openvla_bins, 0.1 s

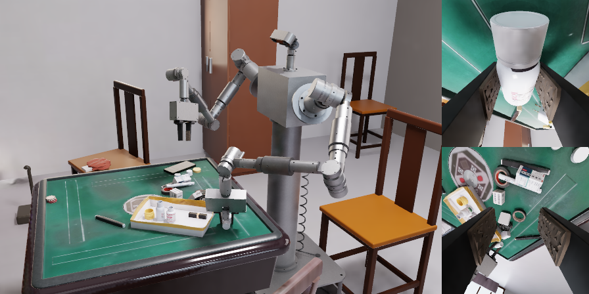R -166 -41 1947, 1 100 0, 59 0 81, 44. L 23 283 1667, 4 70 71, -100 -2 7, 34. Camera 862, 0 -94 -34

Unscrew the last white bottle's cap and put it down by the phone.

128 128 128 128 128 128 142 128 115 124 128 128 128 78
